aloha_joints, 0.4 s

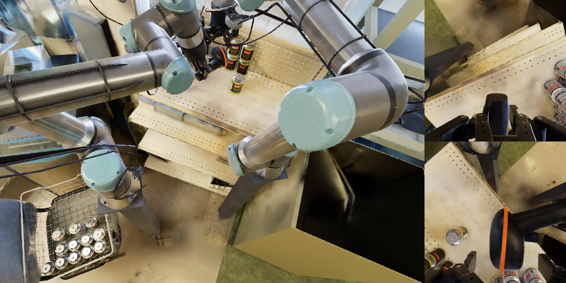R joints 98 -105 103 -88 -90 -7, 363 -125 326, -1 0 -100, -26 97 1, 86. L joints 19 -110 117 -117 -87 -10, 276 -53 306, 17 -30 -94, 88 48 0, 33. Camera -298 107 876, 45 -20 -87, -22 -97 11
[0.324, -1.920, 2.043, -2.035, -1.511, -0.169, 0.38, 1.703, -1.826, 1.801, -1.540, -1.571, -0.128, 0.99]

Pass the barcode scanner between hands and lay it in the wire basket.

[0.386, -1.966, 1.892, -1.843, -1.532, -0.111, 0.14, 1.613, -1.905, 1.596, -1.397, -1.481, -0.345, 1.00]
